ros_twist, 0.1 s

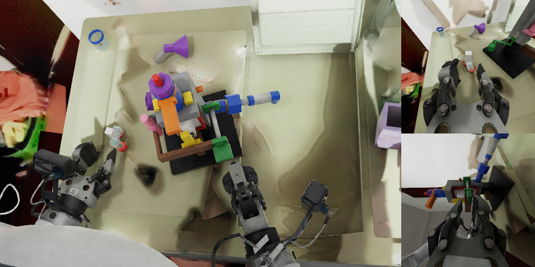R 284 -80 139, 92 40 -2, -2 -1 -100, 22. L 325 209 68, 95 -21 -24, -21 -98 0, 38. Camera 105 -205 847, 31 25 -92, 11 -97 -23

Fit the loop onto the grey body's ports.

right_twist: {linear: {x: 0.000, y: 0.000, z: 0.000}, angular: {x: 0.00, y: 0.00, z: 0.00}}
right_gripper: {position: 0.022}
left_twist: {linear: {x: 0.063, y: -0.016, z: -0.020}, angular: {x: 0.00, y: 0.00, z: 0.00}}
left_gripper: {position: 0.039}
